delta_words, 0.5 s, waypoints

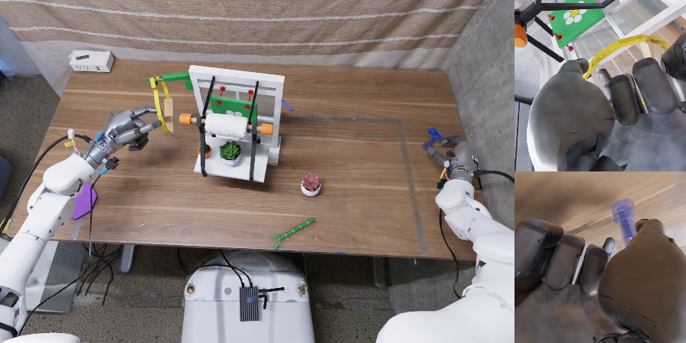R 588 902 554, -25 66 70, -94 -1 -33, 38, tips -37 -142 234, -34 -186 235, -14 -149 135, 6 -152 126, 27 -155 120. L -266 720 524, 100 0 9, -8 38 92, 19, tips -39 151 230, -39 176 229, -9 138 133, 10 140 129, 36 142 125. Camera 947, 0 89 45, 100 0 0

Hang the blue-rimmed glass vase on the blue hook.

R left 5 down 11 away 18 cw 1 close 38t503491497i504509497m500500500l500500500 L right 1 tipaway 0 open 3t500500500i500500500
